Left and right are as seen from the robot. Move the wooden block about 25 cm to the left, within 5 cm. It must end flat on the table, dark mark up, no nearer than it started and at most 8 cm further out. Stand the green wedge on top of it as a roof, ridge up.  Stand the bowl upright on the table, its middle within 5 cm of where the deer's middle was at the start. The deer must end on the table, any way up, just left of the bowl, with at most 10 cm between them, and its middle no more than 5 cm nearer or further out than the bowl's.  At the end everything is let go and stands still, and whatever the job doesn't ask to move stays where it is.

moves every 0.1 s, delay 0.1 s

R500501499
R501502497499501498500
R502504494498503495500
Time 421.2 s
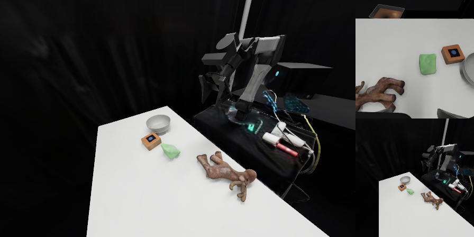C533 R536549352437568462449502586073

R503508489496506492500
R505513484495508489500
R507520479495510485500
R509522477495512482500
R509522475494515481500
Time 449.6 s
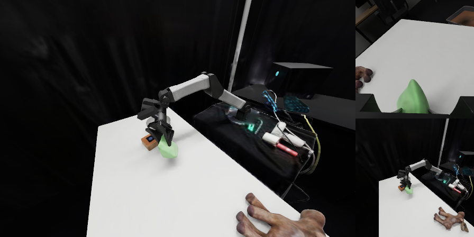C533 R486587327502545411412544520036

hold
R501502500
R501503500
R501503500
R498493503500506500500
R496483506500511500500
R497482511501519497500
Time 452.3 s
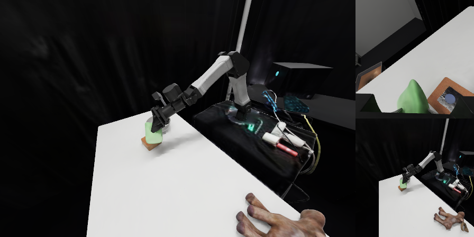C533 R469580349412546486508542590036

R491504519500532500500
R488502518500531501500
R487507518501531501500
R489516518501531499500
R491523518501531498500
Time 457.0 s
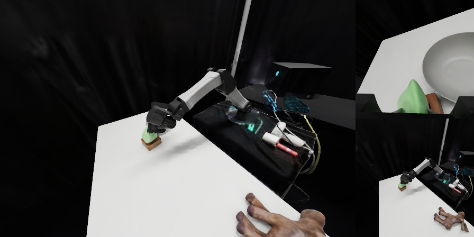C533 R461591363433545560574542551036

R501511501501500498538
R501511501501500498538
R501510501501500498526
R501507501
R500502501
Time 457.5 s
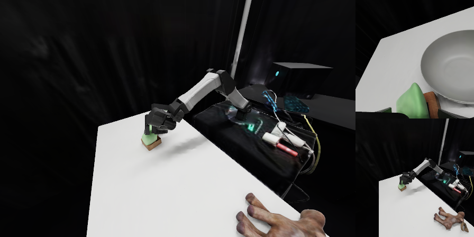C533 R461594363434545560575541552075

hold
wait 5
R501485500
R503470500
R509460496501497500500
R510447490500494502500
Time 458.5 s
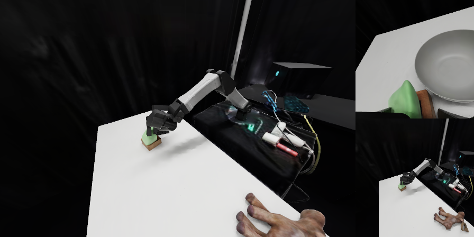C533 R464596364437548561578534553074

R512446483502487500500
R514454477504481496500
R514470473507477492500
R515483474509475489500
R515488478510474487500
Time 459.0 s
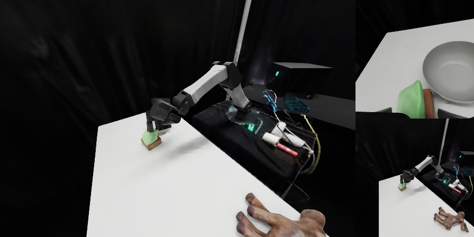C533 R468587359430548553569527567074

R515486482510473487500
R512480486509473489500
R511477489508473490500
R510477494508473490495
R509479500508473490495
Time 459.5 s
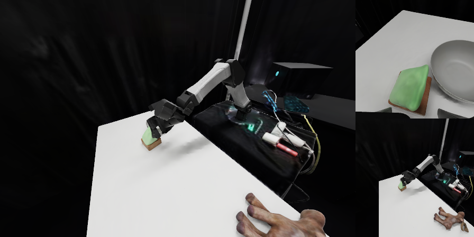C533 R473590356427557537549506587071

R509481505508473490494
R507481512508474491500
R506481516508474491495
R506480516508473491500
R506481515508473491495
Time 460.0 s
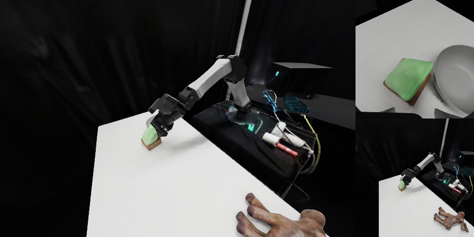C533 R476591361428566522521490597063

R507482515509472491500
R508483515509472491494
R508483516509472491500
R508482516508473492495
R506481516508473492500
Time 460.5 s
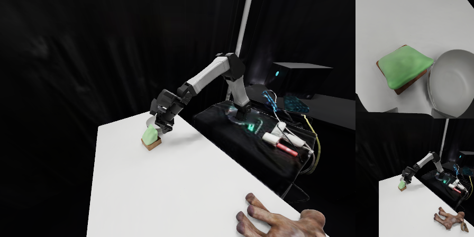C533 R480593368437577510489478597054

R505479516508473493495
R502477515507472494500
R498474514506472496494
R494472513505474498500
R490471508503479501500
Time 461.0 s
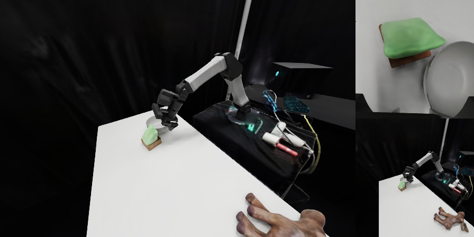C533 R486596376451587503459474588046

R490472506503482502500
R491475505503483502500
R492478506503485501500
R492479507502486501500
R490480505501489502500
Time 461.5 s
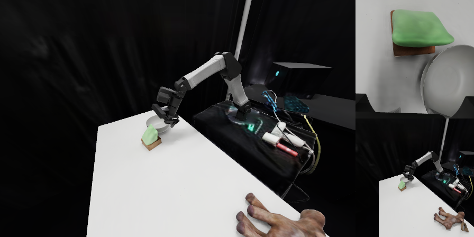C533 R487594380457590499441473576044

R491483505501490502496
R492485505502489501500
R493486504502490501500
R491487503501493502500
R490488501500495503500
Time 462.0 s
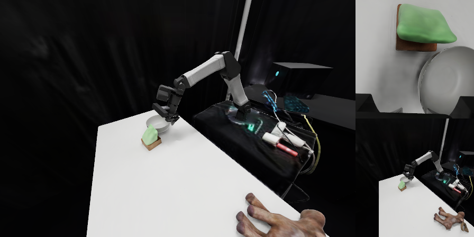C533 R487592382460591497433472569039

R491489500499497503500
R492490500499497503500
R492490500499498503500
R493491501
R495493500
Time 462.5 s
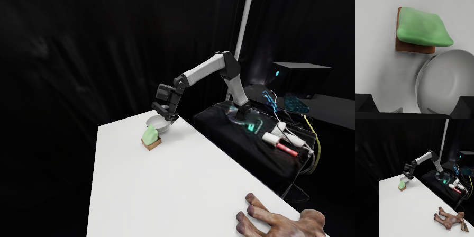C533 R486590382458591496432471567039

R498497500
hold
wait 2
R495513498
R488526496
R486533495
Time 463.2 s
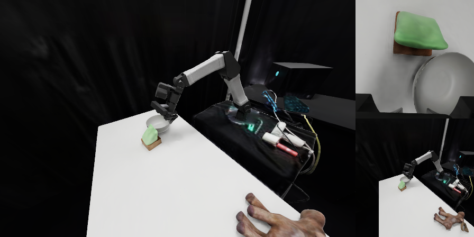C533 R483592382456590495432470567039

R489535496
R489529496
R490515496
R493506497
R495500497
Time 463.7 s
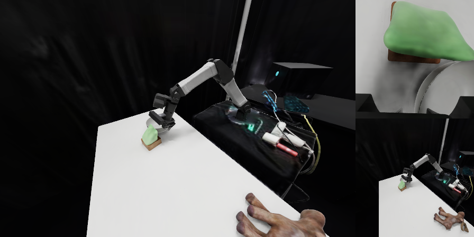C533 R480603381459591496431472567039

R495499497
R497500497
R498501497
R499502498
R500502499
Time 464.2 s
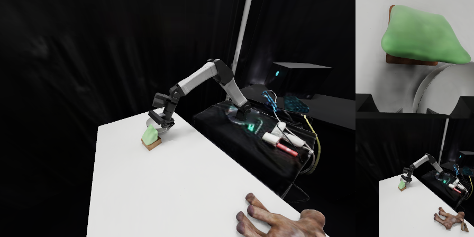C533 R479602381457590495432471567039

R500502499500500499460
R500501499500500499460
R500501499500501500475
R501500500500500500495
R501498501
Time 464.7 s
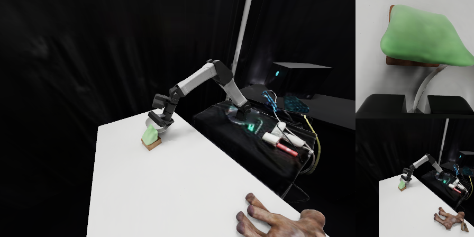C533 R479604381458591495431472567002

R500497501
R500497501
R501486501
R501475501
R499459501
R495444500499500503497
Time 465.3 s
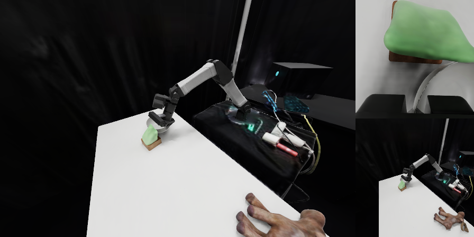C533 R482602381463593496430475567002

R489448498499500507497
R488460498499500508497
R494473499499500506497
R497478500499500505497
R497479500499500505497
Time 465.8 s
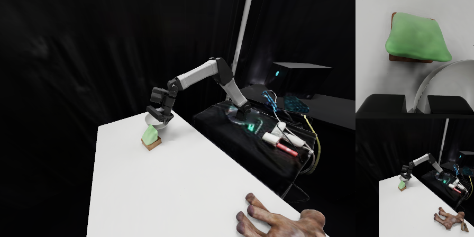C533 R480595381462592496430474567002

R497479499499500504497
R497481499499500504497
R497486500500500503497
R497491500
R498496500
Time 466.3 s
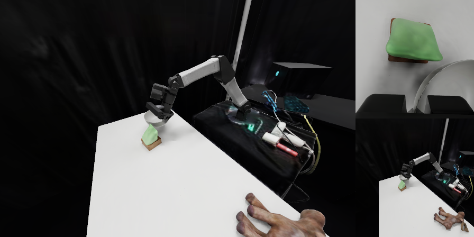C533 R480590381459591495431472567002

hold
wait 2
R513495495
R526490490
R536489487500501500497
R540492482
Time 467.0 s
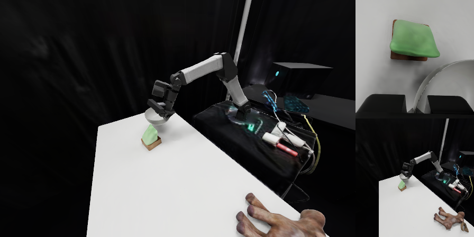C533 R484584380456590495432471568002

R543498481501501497497
R545503483501502496497
R546504484501502496497
R546503484501503496497
R544502484502503497497
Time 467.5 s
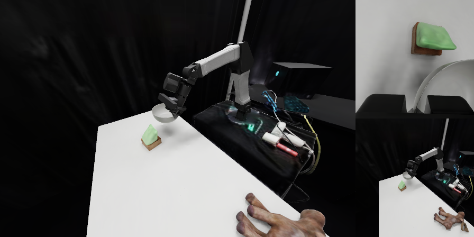C533 R499577372455589494433471568002

R544503482502503497497
R546506482502503496497
R546508482502503495497
R545510481503503495497
R544511480503503495497
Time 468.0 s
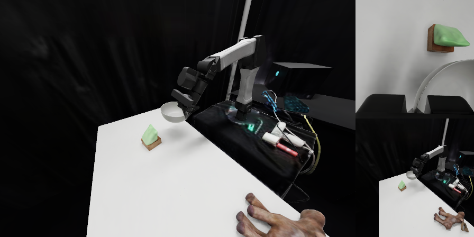C533 R514572362454589493433471568002

R543511480503504495497
R542513479503504496497
R540514478503505497497
R540515478503505496497
R539516478504505496497
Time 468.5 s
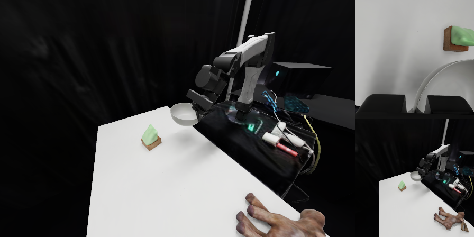C533 R529570350455589493433472569002

R538517477504505496497
R537517477504505497497
R534519475504505498497
R531520473504505498497
R529521472504505498497
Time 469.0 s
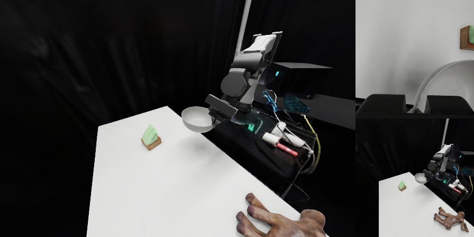C533 R543571337455589493434472569002

R525524469504505498497
R522525466504505498497
R521526466504505498497
R519529465504505499497
R517531465505505499497
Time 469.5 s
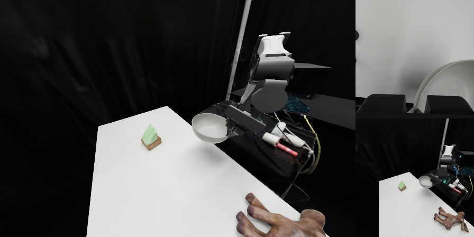C533 R552575323456590494435473571002

R516532465505504499497
R514534465505504499497
R513535465505503499497
R512536466505503499497
R512540469505503499497
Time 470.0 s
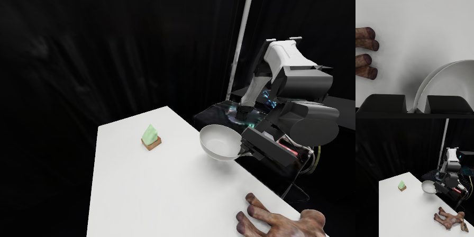C533 R557581306457590495437473573002

R512543473505503499497
R509537484506502499497
R507539491506502500497
R505538494505501500497
R504539494505501500497
